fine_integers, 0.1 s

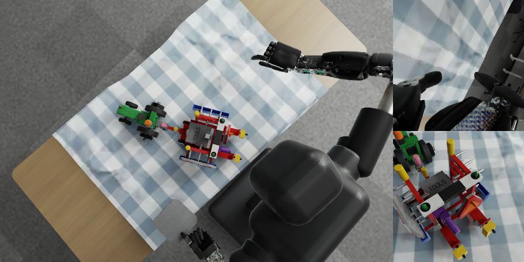R 393 -285 141, 65 32 -69, 54 44 72, 43, tips 16 17 146, -1 83 140, -2 40 81, -17 39 79, -33 39 78. L 145 329 69, 94 25 23, 20 13 -97, 5, tips 3 38 143, 18 69 133, 14 40 79, 28 40 75, 44 41 72. Camera 292 112 1104, 7 -7 -99, -70 -72 0
39289,-28515,14107,11522,22397,8767,4280,1588,1734,14619,-149,8329,14048,-208,3985,8135,-1674,3894,7922,-3308,3935,7839,14493,32938,6939,-10905,9060,-10379,468,310,3807,14295,1836,6925,13315,1371,4038,7896,2799,3985,7519,4422,4050,7205

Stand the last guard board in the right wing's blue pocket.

39289,-28513,14108,11522,22400,8766,4844,1591,1769,14615,-145,8291,14042,-207,3988,8127,-1674,3894,7922,-3307,3936,7834,14788,31105,9924,-9203,8644,-10842,0,311,3800,14298,1853,6993,13346,1371,4038,7895,2799,3985,7519,4422,4050,7205
